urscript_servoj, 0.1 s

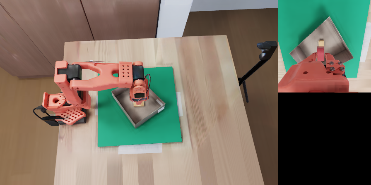R joints 0 1 9 80 -87, 192 -9 80, -1 -1 -100, -1 -100 1, 14. Camera 184 -202 664, 2 35 -94, 100 -5 0
servoj([-0.0077, 0.0176, 0.1534, 1.3925, -1.5271])
rq_move(223)

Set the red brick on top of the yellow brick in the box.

servoj([-0.0130, 0.0312, 0.2038, 1.3348, -1.5378])
rq_move(255)
